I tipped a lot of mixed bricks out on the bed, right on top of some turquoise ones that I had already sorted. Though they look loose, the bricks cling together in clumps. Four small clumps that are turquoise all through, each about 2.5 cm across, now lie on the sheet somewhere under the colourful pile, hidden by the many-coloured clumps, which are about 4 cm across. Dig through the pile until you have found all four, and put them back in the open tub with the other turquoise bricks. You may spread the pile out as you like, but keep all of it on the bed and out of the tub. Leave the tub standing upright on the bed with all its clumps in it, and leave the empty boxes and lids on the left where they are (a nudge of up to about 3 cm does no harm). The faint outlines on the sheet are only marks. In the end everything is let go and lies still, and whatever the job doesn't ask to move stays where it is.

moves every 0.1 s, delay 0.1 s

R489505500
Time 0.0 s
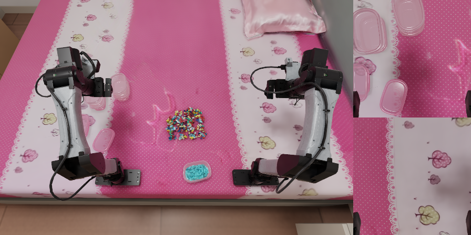C563 R599665360499589545600501499098 L422664364500588547600500500098

R478510499499501499500
R458520498498501499500
R447524497498503499500
R441527497499505499500
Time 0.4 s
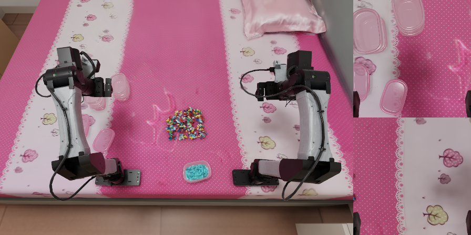C563 R588669360497590543600501505098 L422664364500588547600500500098

R441528500499508499500
R441529502500510499500
R441530504500511499500
R440532505500511499500
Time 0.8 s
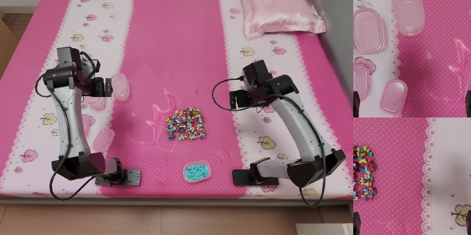C563 R564679358496592538600500509098 L422664364500588547600500500098

R440532505500511499500
R439531505500511499500
R438531504500510500500
R436529505501509500500
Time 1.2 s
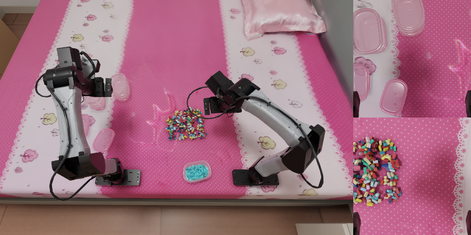C563 R542691356499594534600498507098 L422664364500588547600500500098

R434524506503508502500
R440520507503507502500
R448518506503506501500
R464512506502506500500
